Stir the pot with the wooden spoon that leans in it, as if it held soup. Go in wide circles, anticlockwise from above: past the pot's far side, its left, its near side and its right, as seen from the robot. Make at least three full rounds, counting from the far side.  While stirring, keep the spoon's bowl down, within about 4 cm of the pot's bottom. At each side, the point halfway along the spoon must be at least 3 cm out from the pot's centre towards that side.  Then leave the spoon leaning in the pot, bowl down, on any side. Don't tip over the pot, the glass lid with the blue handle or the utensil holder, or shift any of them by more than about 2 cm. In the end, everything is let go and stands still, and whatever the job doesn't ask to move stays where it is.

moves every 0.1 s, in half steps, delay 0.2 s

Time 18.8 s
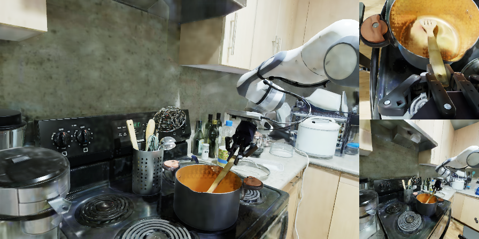C509 R556566444457578454427500568025e605475363

R499500498500500500540
R500500500502500499540
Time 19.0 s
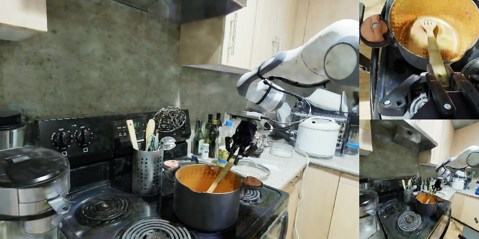C509 R556566444457578454427500568025e605475363

R502500499502500499540
R503500500500500497540
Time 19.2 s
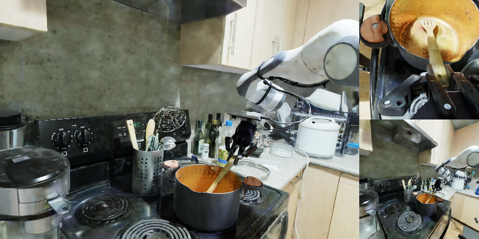C509 R556566444457578454427500568034e605475363

R508486507500500497540
R515474513500500497536
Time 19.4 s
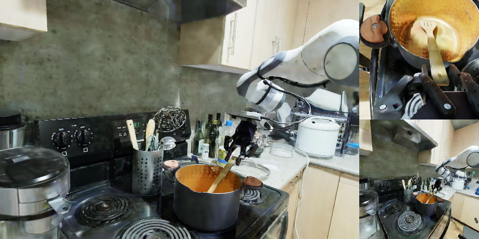C509 R556566444457578454427500568051e605475363

R529444528500500497527
R542422541500500497518
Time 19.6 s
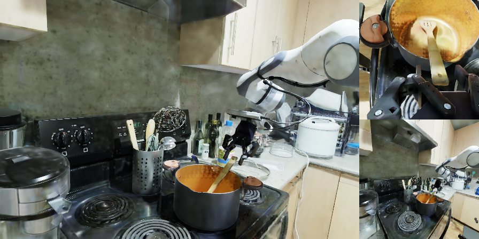C509 R556566444457578454427499568065e605475364

R551404549500502497509
R552398553
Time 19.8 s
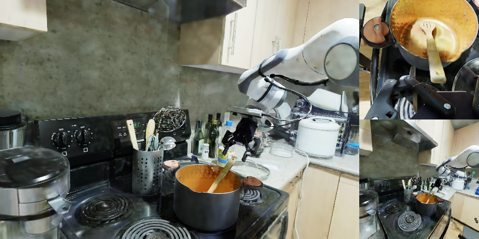C509 R557562446457578454426499568083e606475364

R543416545499502493500
R530436538498502491500
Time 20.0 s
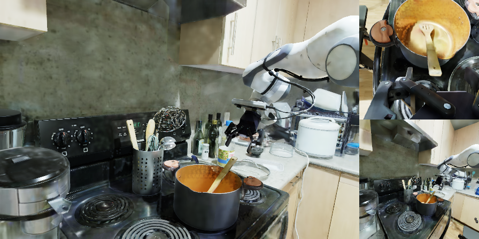C509 R560554449455577455426497567087e608475365

R515470526497502490500
R508494519497502490500
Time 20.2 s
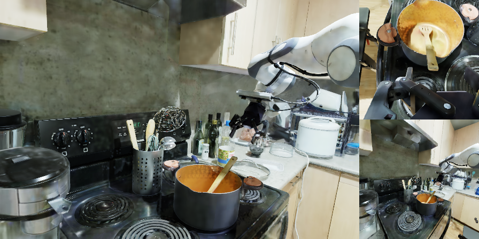C509 R564546451455577455426496568087e609475366

R503506513497502490500
R503510510497502492500
